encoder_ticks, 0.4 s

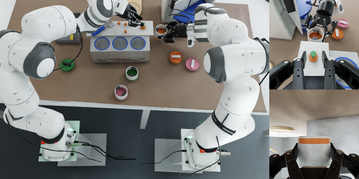R joints 21 19 -17 -122 91 115 45, 590 -145 86, 20 89 -41, -98 22 1, 71. L joints -14 15 -21 -107 -52 140 87, 579 -26 188, 10 -72 -69, -99 -16 2, 40. Camera -187 -27 1094, 37 1 -93, 6 -100 1
2292,2270,1856,664,3085,3361,2558,71,1889,2216,1815,830,1459,3641,3040,40

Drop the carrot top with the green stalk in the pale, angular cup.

2292,2270,1856,664,3085,3361,2558,30,1895,2225,1801,845,1415,3640,3090,40
